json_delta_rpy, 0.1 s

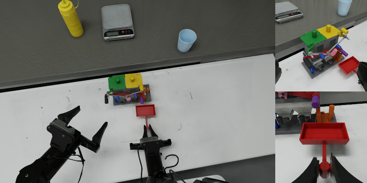R 296 -60 50, 93 -1 -37, -3 -100 -5, 12. L 319 129 239, 73 -57 -37, -62 -79 0, 98. Camera 161 1 794, 38 -5 -92, -14 -99 0

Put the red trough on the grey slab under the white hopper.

{"right": {"position": {"x": 0.6, "y": 7.9, "z": -1.8}, "rotation": {"roll": -0.2, "pitch": 0.1, "yaw": 0.2}, "grip": 0.00}, "left": {"grip": 1.00}}
